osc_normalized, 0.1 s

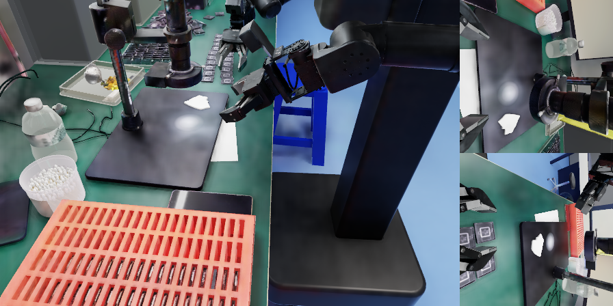R 263 -114 44, 14 85 -51, 99 -17 -1, 56. L 259 219 114, 81 -14 -57, -17 -99 0, 107. Camera 206 875 545, 5 -75 -66, -100 -5 -1

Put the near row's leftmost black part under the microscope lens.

[-0.001, 0.009, -0.014, 0.003, 0.003, 0.032, -0.04, 0.000, 0.000, 0.000, 0.000, 0.000, 0.000, -1.00]
